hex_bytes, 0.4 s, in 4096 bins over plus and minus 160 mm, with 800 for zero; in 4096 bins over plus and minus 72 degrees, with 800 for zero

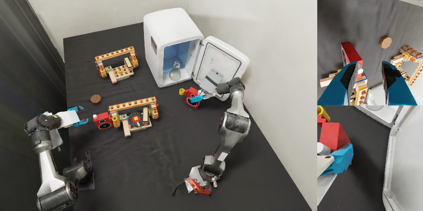R 228 949 622, -49 79 37, 61 1 79, 35. L -369 840 441, 8 83 55, -40 -48 78, 45. Camera 1030, 1 86 51, 100 -1 0

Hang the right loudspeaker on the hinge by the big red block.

95F44E8018298146ADFFF800800800800800800A78
